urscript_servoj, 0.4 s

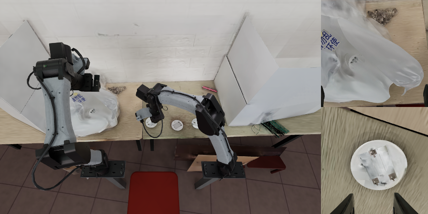R joints 54 125 104 -67 -1 -58, 253 52 59, 2 4 -100, 93 37 3, 39. L joints 12 76 98 -83 6 10, 274 341 306, 49 0 -87, 1 -100 1, 98. Camera -186 41 867, 54 -2 -84, 0 -100 3
servoj([0.9484, 2.1762, 1.8237, -1.1673, -0.0099, -1.0061]) # right
rq_move(154) # right
servoj([0.2171, 1.3311, 1.7141, -1.4544, 0.1093, 0.1798]) # left
rq_move(0) # left

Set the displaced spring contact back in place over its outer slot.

servoj([0.9112, 2.0109, 1.7118, -1.1417, -0.0440, -0.6630]) # right
rq_move(151) # right
